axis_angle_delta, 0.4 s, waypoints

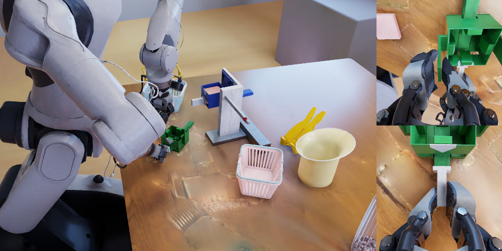R 227 -42 24, 36 60 -71, 87 -49 3, 11. L 231 54 82, 1 0 -100, 86 -51 1, 4. Camera 282 -989 822, 3 81 -59, 100 -3 0

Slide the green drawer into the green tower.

right position: 0.6 1.0 0.1; gripper: 0.0
left position: 0.0 0.0 0.0; rotation: 0.93 -0.36 -0.11 0.1; gripper: 0.0
